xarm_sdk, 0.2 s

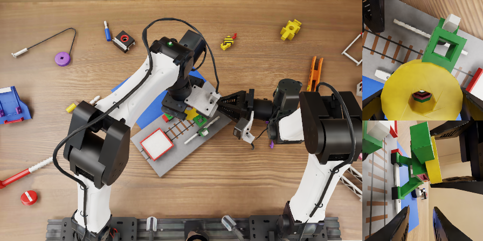R 337 -81 83, 19 98 -8, 25 4 97, 25. L 325 10 102, -11 -19 -97, -88 47 1, 68. Camera 29 21 890, 31 1 -95, -1 -100 -1
right.set_servo_cartesian([337.3, -81.0, 82.6, 95.0, -13.9, 168.0])
right.set_gripper_position(237)
left.set_servo_cartesian([324.6, 10.0, 102.1, 179.6, -12.9, -117.8])
left.set_gripper_position(646)

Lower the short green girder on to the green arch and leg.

right.set_servo_cartesian([326.3, -81.7, 78.6, 94.7, -13.1, 169.0])
right.set_gripper_position(233)
left.set_servo_cartesian([313.7, 8.4, 107.9, 178.7, -13.5, -119.0])
left.set_gripper_position(260)
